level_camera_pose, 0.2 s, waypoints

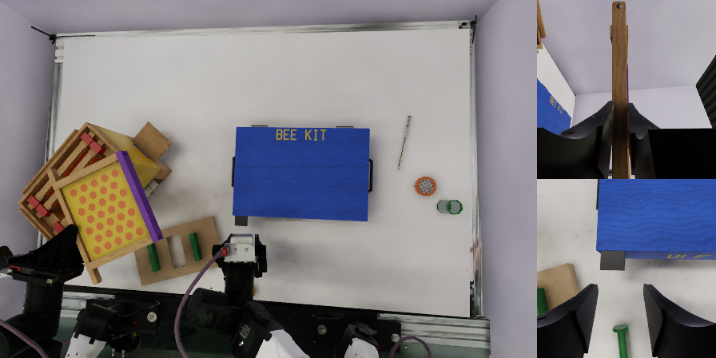R -161 776 -92, -6 54 84, 99 11 0, 48. L -422 558 -56, 15 -6 99, 1 -100 -7, 14. Camera 896, -13 99 5, 99 13 0
R460694227494554584599511500048 L395640236515494599501400493014

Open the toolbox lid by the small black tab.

R458694227500551586600505497048 L394640236515494599501400493000
